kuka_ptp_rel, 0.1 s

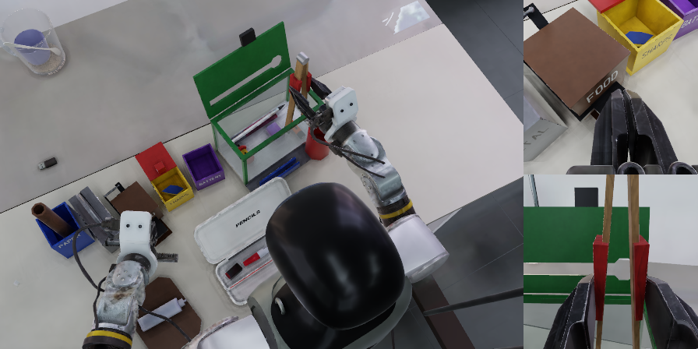R joints -3 -19 -11 -30 20 22 8, 348 -181 185, 99 16 5, 16 -99 0, 31. L joints -10 79 -27 -23 -67 20 -1, 286 167 64, 66 -42 -62, -53 -85 1, 0. Camera -51 124 968, 34 -19 -92, -49 -87 0

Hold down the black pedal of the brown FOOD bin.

R: PTP_REL {A1 0.24, A2 0.23, A3 0.23, A4 0.53, A5 -0.32, A6 -0.81, A7 0.14}
R: GRIP(27.5)
